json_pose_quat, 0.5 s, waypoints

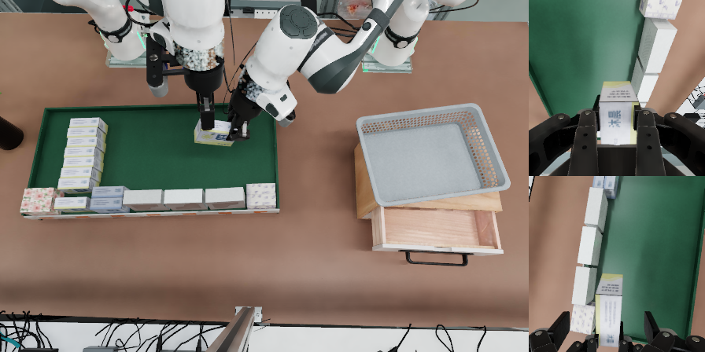R 519 -98 432, 12 -14 -98, -98 -19 -9, 81. L 519 -51 343, 14 -41 -90, 99 15 9, 33. Camera 880 48 1071, -32 -1 -95, -2 100 0
{"right": {"position": [0.519, -0.098, 0.432], "rotation": [0.019, 0.766, -0.636, 0.091], "gripper": 0.081}, "left": {"position": [0.519, -0.051, 0.343], "rotation": [0.193, 0.643, 0.733, -0.110], "gripper": 0.033}}

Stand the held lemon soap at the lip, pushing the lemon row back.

{"right": {"position": [0.535, -0.115, 0.390], "rotation": [0.023, 0.760, -0.639, 0.116]}, "left": {"position": [0.531, -0.069, 0.350], "rotation": [0.212, 0.635, 0.735, -0.101], "gripper": 0.000}}
